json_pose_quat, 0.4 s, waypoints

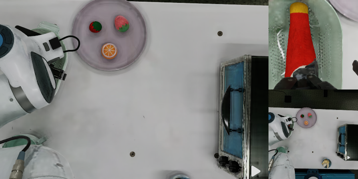R 594 268 133, -3 -3 -100, -32 -95 3, 55. Camera 503 21 1061, 4 -2 -100, 2 -100 2
{"arm": {"position": [0.594, 0.268, 0.133], "rotation": [0.015, 0.986, -0.164, -0.011], "gripper": 0.055}}

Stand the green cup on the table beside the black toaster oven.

{"arm": {"position": [0.460, 0.357, 0.139], "rotation": [0.029, 0.985, -0.172, -0.003]}}
